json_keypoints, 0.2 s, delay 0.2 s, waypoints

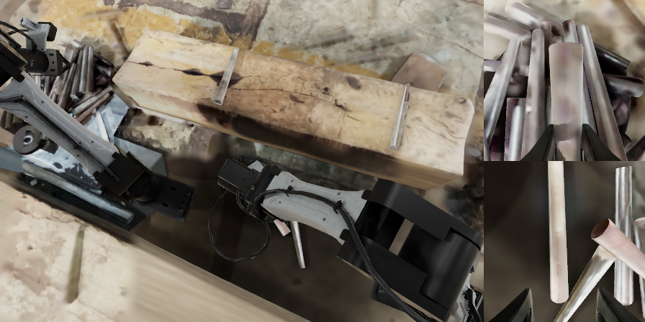R 68 41 95, 2 0 -100, 83 -56 2, 44. L 233 724 103, 45 10 -89, 26 -97 2, 19. Camera -10 5 862, 20 18 -96, 36 -93 -10
{"right": {"points": [65.6, 41.3, 215.4, 41.6, 58.9, 94.8, 94.9, 22.8, 96.1]}, "left": {"points": [179.5, 712.2, 209.6, 238.0, 705.2, 103.2, 227.9, 743.1, 102.4]}}

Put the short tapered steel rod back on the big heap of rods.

{"right": {"points": [55.6, 34.0, 164.3, 32.0, 56.1, 44.3, 85.2, 19.1, 44.5]}, "left": {"points": [178.6, 710.4, 170.8, 233.8, 711.8, 63.8, 228.7, 731.1, 63.2]}}
